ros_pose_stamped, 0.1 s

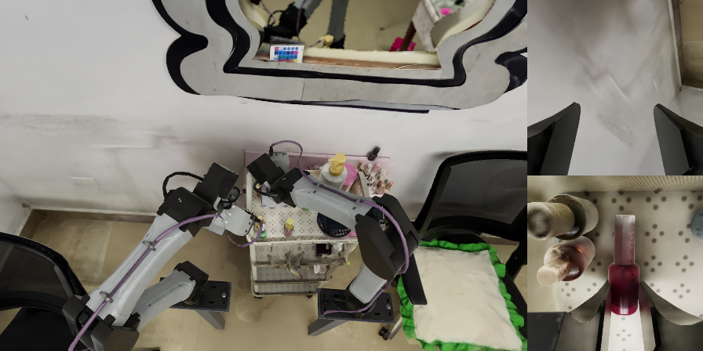R 276 22 185, 52 7 -85, 7 -100 -4, 25. L 212 203 300, 53 2 -85, -79 37 -49, 70. Camera -158 41 1016, 53 1 -85, 6 -100 2
right_pose: {position: {x: 0.2758, y: 0.0215, z: 0.1854}, orientation: {x: -0.962, y: -0.028, z: -0.270, w: 0.029}}
right_gripper: {position: 0.0246}
left_pose: {position: {x: 0.2124, y: 0.2033, z: 0.3000}, orientation: {x: -0.543, y: 0.793, z: -0.148, w: 0.231}}
left_gripper: {position: 0.0699}

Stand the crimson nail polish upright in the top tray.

right_pose: {position: {x: 0.2713, y: -0.0015, z: 0.2195}, orientation: {x: -0.940, y: -0.038, z: -0.331, w: 0.072}}
right_gripper: {position: 0.0138}
left_gripper: {position: 0.0704}
